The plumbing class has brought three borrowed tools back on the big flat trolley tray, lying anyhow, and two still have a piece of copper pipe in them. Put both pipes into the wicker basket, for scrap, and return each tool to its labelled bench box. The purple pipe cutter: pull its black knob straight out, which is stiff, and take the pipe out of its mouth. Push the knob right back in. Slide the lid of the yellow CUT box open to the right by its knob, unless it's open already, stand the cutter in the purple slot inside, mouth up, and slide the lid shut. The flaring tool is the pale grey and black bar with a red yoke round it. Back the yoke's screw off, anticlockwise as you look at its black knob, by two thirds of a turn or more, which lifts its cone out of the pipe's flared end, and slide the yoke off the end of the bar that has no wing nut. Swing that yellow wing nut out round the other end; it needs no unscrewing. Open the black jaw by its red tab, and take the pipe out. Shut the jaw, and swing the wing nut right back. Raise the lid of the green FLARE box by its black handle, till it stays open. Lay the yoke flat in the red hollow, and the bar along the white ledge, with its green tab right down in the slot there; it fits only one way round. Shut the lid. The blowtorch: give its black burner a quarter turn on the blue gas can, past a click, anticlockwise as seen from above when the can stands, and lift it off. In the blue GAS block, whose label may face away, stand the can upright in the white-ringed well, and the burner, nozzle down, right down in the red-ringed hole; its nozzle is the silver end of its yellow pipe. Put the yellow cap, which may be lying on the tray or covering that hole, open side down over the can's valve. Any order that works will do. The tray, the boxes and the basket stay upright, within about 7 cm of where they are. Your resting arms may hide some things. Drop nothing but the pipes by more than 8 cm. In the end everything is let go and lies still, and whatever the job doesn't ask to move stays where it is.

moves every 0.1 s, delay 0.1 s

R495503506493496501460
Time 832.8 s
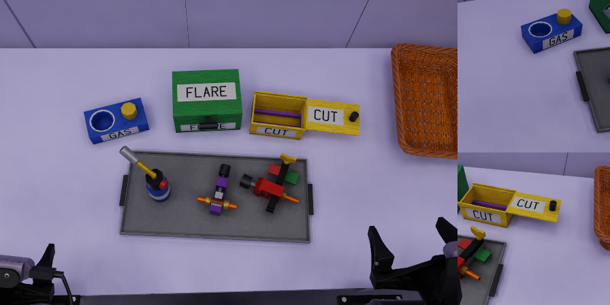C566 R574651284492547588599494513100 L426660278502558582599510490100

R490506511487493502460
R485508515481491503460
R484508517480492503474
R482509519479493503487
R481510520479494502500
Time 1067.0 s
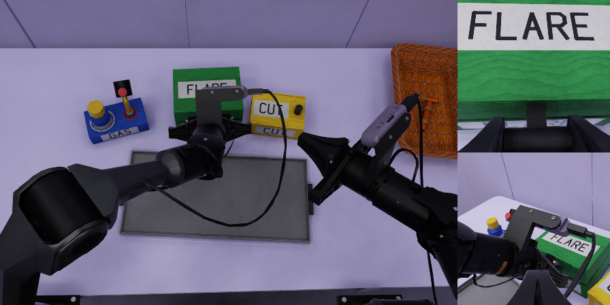C566 R535645317427527563568517571000 L497697352497574568600499506040

L499506498
L499504498
L499503498
L499503498
L499503499
L499503499
L500502499
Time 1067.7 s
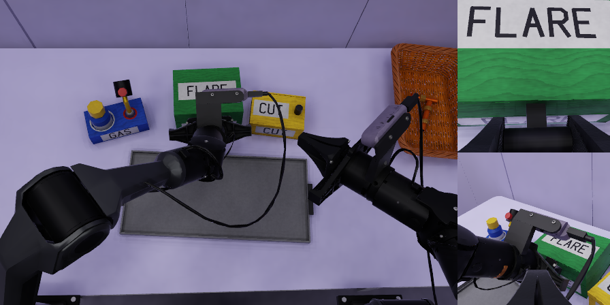C566 R535645317427527563568517571000 L497698352497574567600499507040

L500502499
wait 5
R500500500500500500540 L500501499500501500521
R500500500500500500540 L500501499500501500521
R500500500500500500540 L499501499500500501517
R500500500500500500528 L500497501
R500500500500500500514 L500495502
R500500500500500500505 L499494503
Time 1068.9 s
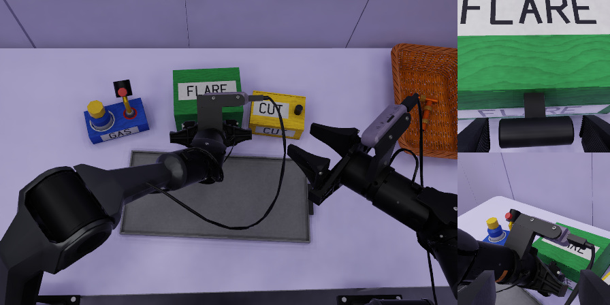C566 R535645317427527563568517571056 L498700351497575566600499505059

L498495503
L499495503
L500496502
L501487493
L501478483
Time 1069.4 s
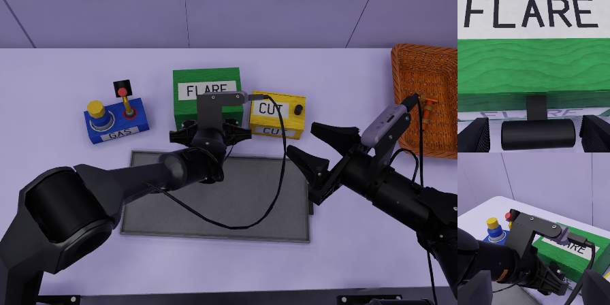C566 R535645317427527563568517571059 L497699351496574567600500506059

L497471474
L492471469
L489476470
L491486479
L490490483
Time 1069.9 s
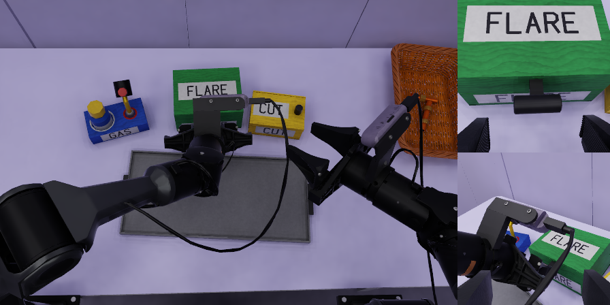C566 R535645317427527563568517571059 L497687343497573568600499505059

L489492484
L489492484
L491493485
L492494487
L493496489
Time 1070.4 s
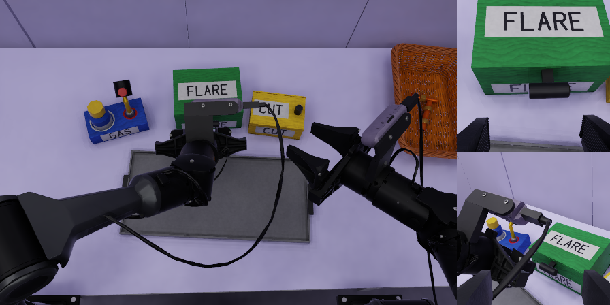C566 R535645317427527563568517571059 L493682338497573568600499506059

L493497490
L494498490
L494497490
L495498491
L496500493
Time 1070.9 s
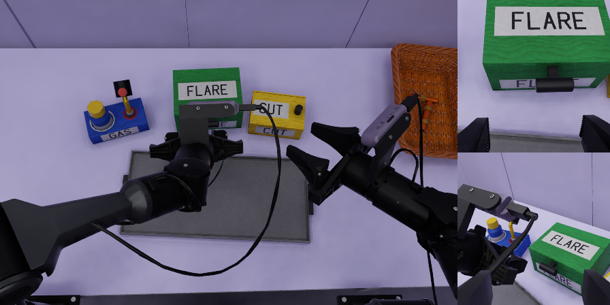C566 R535645317427527563568517571059 L492680335497573568600499506059

L497502494
L497503495
L497503496
L498503496
L498502496
L498502497
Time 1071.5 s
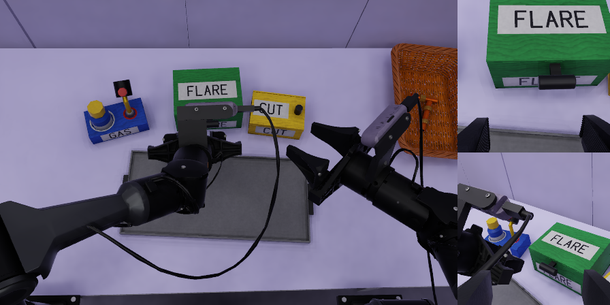C566 R535645317427527563568517571059 L491680334496573568600499506059

L499501498
hold
hold
hold
hold
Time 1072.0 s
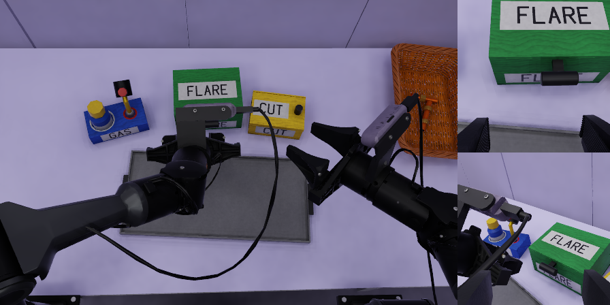C566 R535645317427527563568517571059 L491680334496574567600499506059

hold
hold
hold
hold
hold
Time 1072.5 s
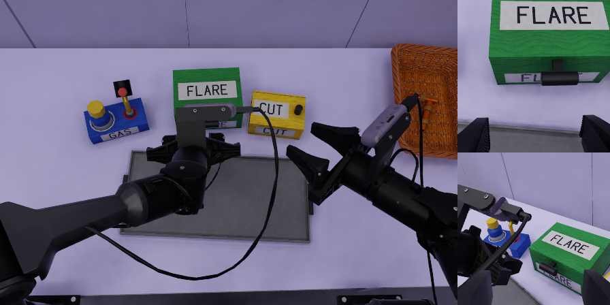C566 R535645317427527563568517571059 L491680334496574567600500506059

hold
hold
hold
hold
hold
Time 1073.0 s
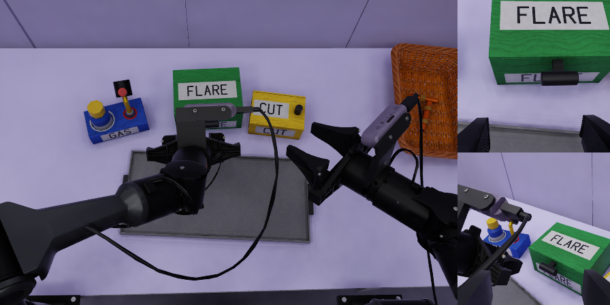C566 R535645317427527563568517571059 L491680334496574567600500506059

done
